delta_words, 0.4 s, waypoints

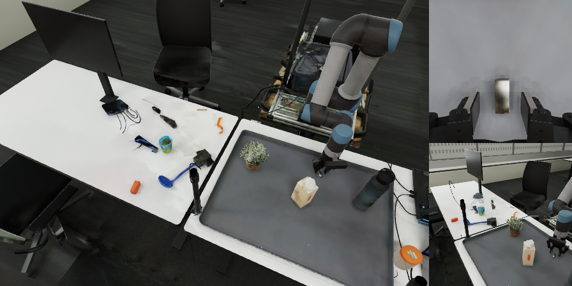R 541 1105 747, 0 100 0, -100 0 -2, 38. Camera 1138, 0 77 64, 100 0 0

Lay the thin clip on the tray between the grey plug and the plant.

R left 74 up 51 away 57 cw 11 open 1
